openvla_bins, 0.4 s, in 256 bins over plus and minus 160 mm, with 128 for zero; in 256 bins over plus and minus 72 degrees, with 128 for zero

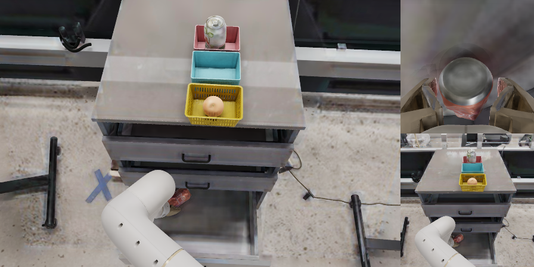R -127 315 1500, 41 2 91, -54 -80 26, 84. Camera 1627, 0 -51 -86

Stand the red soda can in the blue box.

127 128 128 128 128 128 77
